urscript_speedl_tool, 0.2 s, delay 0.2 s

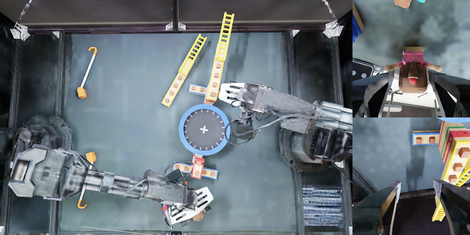R 188 682 152, 7 96 27, -98 1 21, 44. L 59 804 -231, 23 87 -43, 87 1 50, 48. Camera 853, -1 99 11, 100 1 0

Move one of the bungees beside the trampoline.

speedl(in_tool([0.000, 0.000, 0.000, 0.00, 0.00, 0.00]), a=5) # right
rq_move(69) # right
speedl(in_tool([0.004, -0.005, -0.123, 0.01, 0.02, 0.00]), a=5) # left
rq_move(53) # left
